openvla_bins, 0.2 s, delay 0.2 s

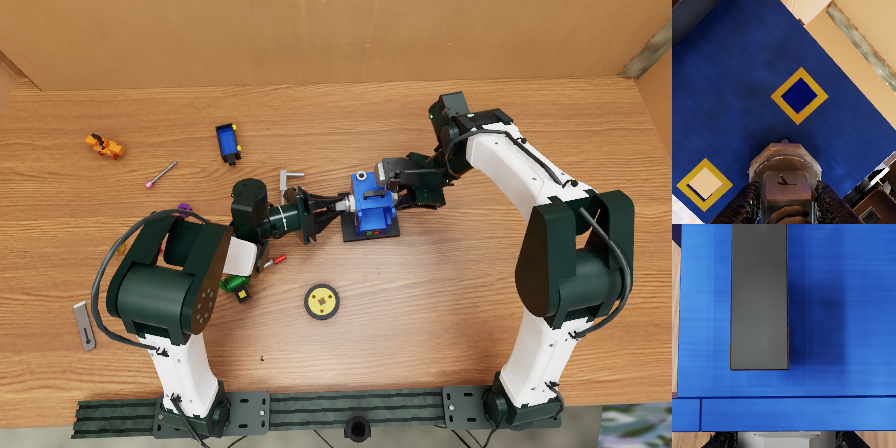R 125 -52 767, -49 37 79, -10 -92 37, 31. L 3 -37 762, 92 -25 31, -12 -91 -39, 19. Camera 785, 1 -37 -93

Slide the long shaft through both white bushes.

128 128 128 128 128 128 0 129 128 128 128 128 128 48
